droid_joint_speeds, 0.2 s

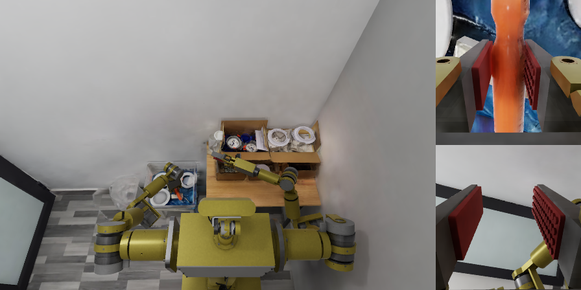R joints 126 -88 -103 -112 60 68 51, 413 35 295, 46 89 -7, 22 -19 -96, 38. L joints -116 -90 133 -53 -18 74 -66, 493 312 -311, -1 0 -100, 51 -86 0, 22. Camera -183 30 1258, 56 -1 -83, 0 -100 0

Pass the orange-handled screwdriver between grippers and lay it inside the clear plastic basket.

[0.00, 0.00, 0.00, 0.00, 0.00, 0.00, 0.00, 0.53, -0.01, -0.02, 0.00, 0.05, 0.00, -0.03, 0.00, 0.86]
